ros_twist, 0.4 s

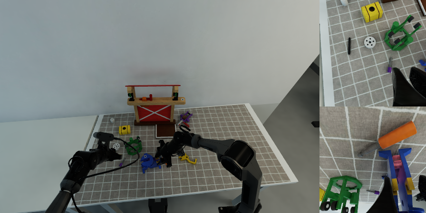R 262 30 62, -11 48 -87, -98 -22 0, 37. L 269 251 165, 51 -14 -85, -25 -97 0, 18. Camera -101 43 889, 67 -4 -75, -6 -100 0

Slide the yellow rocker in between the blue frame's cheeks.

right_twist: {linear: {x: 0.000, y: 0.001, z: 0.000}, angular: {x: 0.00, y: 0.00, z: 0.00}}
right_gripper: {position: 0.036}
left_twist: {linear: {x: 0.000, y: 0.000, z: 0.000}, angular: {x: 0.00, y: 0.00, z: 0.00}}
left_gripper: {position: 0.017}
